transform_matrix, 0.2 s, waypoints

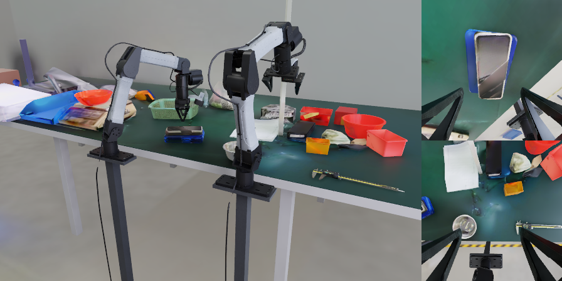R 273 -352 299, 45 3 -89, 2 -100 -2, 98. L 312 134 122, -2 -1 -100, -86 -50 2, 98. Camera -938 -675 559, 83 44 -36, 46 -89 -1
right matrix: 0.895 0.017 0.446 0.273 0.006 -1.000 0.026 -0.352 0.446 -0.021 -0.895 0.299; gripper: 0.098
left matrix: 0.505 -0.863 -0.016 0.312 -0.863 -0.505 -0.012 0.134 0.003 0.020 -1.000 0.122; gripper: 0.098

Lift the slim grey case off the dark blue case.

left matrix: 0.460 -0.888 -0.016 0.312 -0.888 -0.460 0.005 0.130 -0.012 0.012 -1.000 0.116
